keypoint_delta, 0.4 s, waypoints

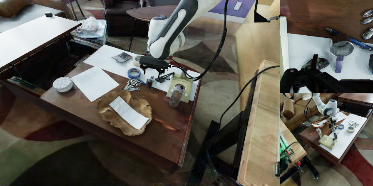R 98 583 640, 0 100 -1, -95 1 31, 88. Camera 673, 3 76 64, 100 -4 0

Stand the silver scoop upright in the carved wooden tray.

R496564505498501502498499501
